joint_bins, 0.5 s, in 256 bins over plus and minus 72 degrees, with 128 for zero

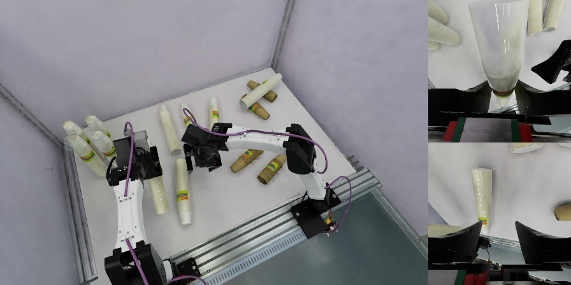R joints 48 120 103 -52 2 59, 303 60 106, 26 24 -94, -17 -94 -28, 81. L joints -8 83 70 -42 14 2, 340 219 177, 52 -32 -79, -30 -94 19, 47. Camera -98 181 1002, 47 -22 -86, -43 -90 0

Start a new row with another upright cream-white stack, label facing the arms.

128 158 172 114 119 133 238 171 128 98 204 167 129 96
